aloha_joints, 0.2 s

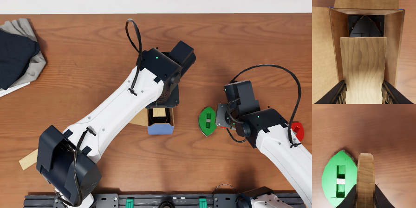R joints 16 75 44 -36 9 21, 282 -202 96, 41 -6 -91, -14 -99 0, 16. L joints -41 109 98 -75 -4 -41, 300 22 159, 11 1 -99, 4 -100 -1, 37. Camera 61 32 795, 34 0 -94, 0 -100 0
[-0.710, 1.904, 1.716, -1.307, -0.078, -0.715, 0.39, 0.273, 1.308, 0.767, -0.632, 0.166, 0.374, 0.17]

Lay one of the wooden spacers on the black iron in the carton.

[-0.709, 1.905, 1.686, -1.292, -0.073, -0.715, 0.32, 0.277, 1.309, 0.767, -0.638, 0.173, 0.375, 0.00]
